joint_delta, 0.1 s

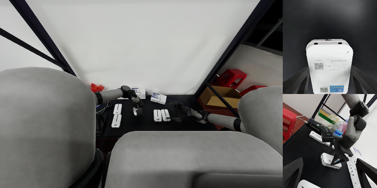R joints -17 62 -52 -88 8 -74 -29, 344 -110 156, 0 100 0, 82 0 57, 79. L joints -41 40 -63 -96 -50 -25 -69, 441 98 30, 0 1 -100, -28 96 1, 62. Torso joints 708. Base. Camera 62 62 608, 70 0 -72, 0 -100 0

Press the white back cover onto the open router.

R500500500500500500500501 L505496500506496497507495
